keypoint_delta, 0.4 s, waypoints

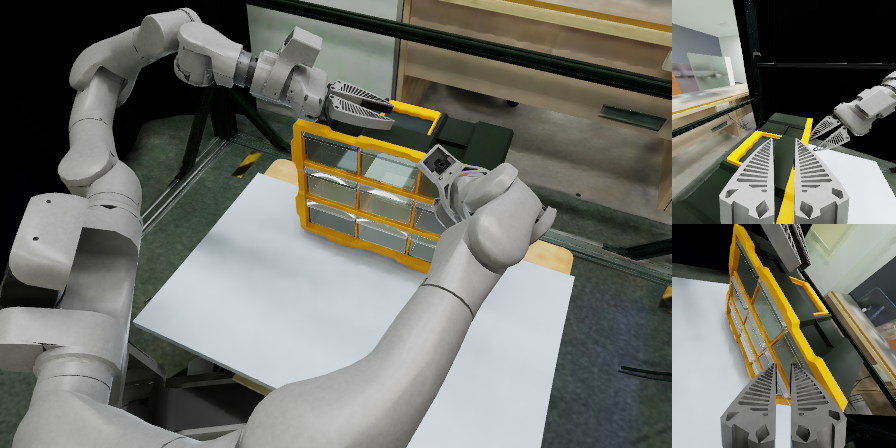R 198 641 647, 1 68 73, 71 -52 48, 24. L 86 539 752, 94 33 -6, -6 0 -100, 36. Camera 897, 0 74 67, 100 0 0

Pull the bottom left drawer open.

R489517490519505497509488507 L500500500500500495500500504
